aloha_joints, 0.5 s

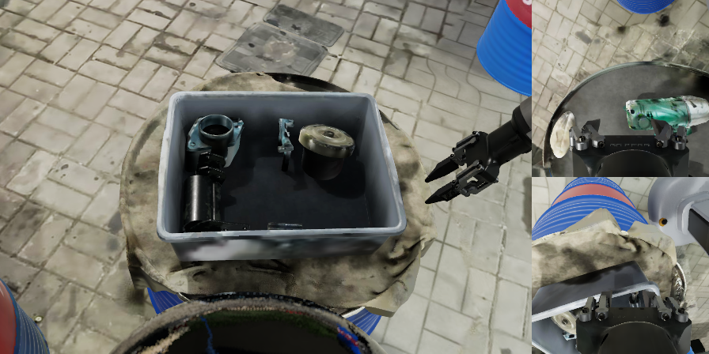R joints -105 -38 51 84 -110 10 70, 470 -316 158, 1 52 -85, -96 24 14, 47. L joints 115 21 -71 -61 -9 -4 80, 510 654 153, 18 12 -98, -98 -11 -19, 79. Camera -1 4 848, 58 -6 -81, -3 -100 5
[2.004, 0.363, -1.246, -1.060, -0.153, -0.067, 1.389, 0.78, -1.839, -0.660, 0.881, 1.464, -1.927, 0.178, 1.229, 0.46]

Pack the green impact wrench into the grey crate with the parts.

[1.785, 0.309, -0.967, -1.183, 0.131, -0.233, 1.423, 0.71, -1.630, -0.539, 0.711, 1.445, -1.979, 0.189, 1.261, 0.46]
